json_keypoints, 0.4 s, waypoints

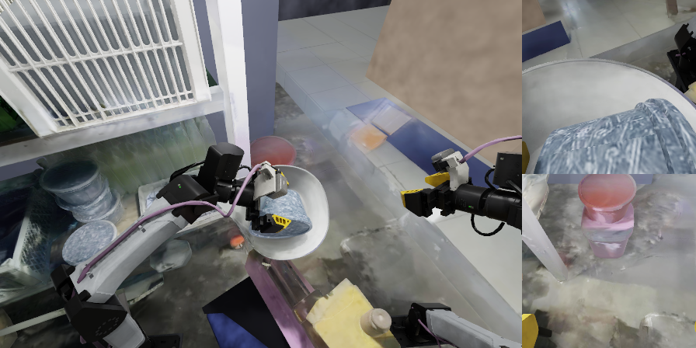R 258 -351 377, 73 34 -59, 42 -91 0, 89. L 248 -18 366, -2 -91 -40, -99 8 -14, 94. Camera -54 55 836, 64 -4 -77, -7 -100 -1
{"right": {"points": [169.9, -392.5, 447.6, 234.9, -301.8, 377.3, 280.9, -400.6, 376.9]}, "left": {"points": [249.5, 91.7, 414.3, 191.4, -13.7, 358.2, 304.0, -22.4, 373.6]}}

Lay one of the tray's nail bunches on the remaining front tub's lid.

{"right": {"points": [171.1, -392.3, 445.9, 236.0, -301.7, 375.3, 281.6, -401.6, 374.4]}, "left": {"points": [245.7, 160.8, 425.0, 207.1, 45.2, 372.0, 320.1, 62.8, 374.6]}}
